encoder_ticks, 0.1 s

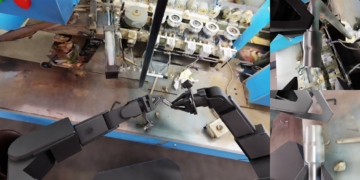R joints -29 46 29 -94 -89 31 68, 411 -177 177, 11 81 -57, 82 -40 -41, 14. L joints 61 -22 -91 88 -49 10 2, 449 -113 191, 28 -96 -7, 32 16 -93, 41. Camera 230 88 766, 42 -16 -89, -18 -98 9
1715,2572,2376,973,1037,2399,2823,14,2738,1795,1014,3049,1494,2158,2068,41

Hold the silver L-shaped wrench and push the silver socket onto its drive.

1715,2572,2375,973,1037,2399,2823,0,2778,1781,1021,2975,1535,2194,2213,42
